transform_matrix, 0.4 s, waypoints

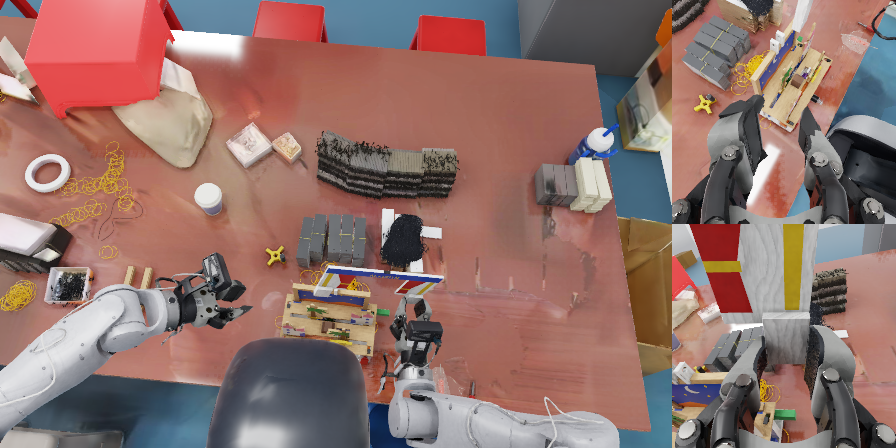R 428 -204 276, 100 6 3, 6 -98 -20, 32. L 372 152 359, 36 -76 -54, -88 -47 7, 27. Camera 58 -50 1396, 44 2 -90, 8 -100 1
right matrix: -0.014 0.064 0.998 0.428 -0.198 -0.978 0.059 -0.204 0.980 -0.197 0.026 0.276; gripper: 0.032
left matrix: 0.312 -0.877 0.365 0.372 -0.450 -0.474 -0.757 0.152 0.837 0.072 -0.543 0.359; gripper: 0.027

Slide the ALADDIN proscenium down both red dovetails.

right matrix: -0.091 0.161 0.983 0.428 -0.126 -0.981 0.149 -0.156 0.988 -0.110 0.109 0.276; gripper: 0.000
left matrix: 0.216 -0.921 0.323 0.374 -0.565 -0.388 -0.728 0.106 0.796 -0.026 -0.605 0.397; gripper: 0.026
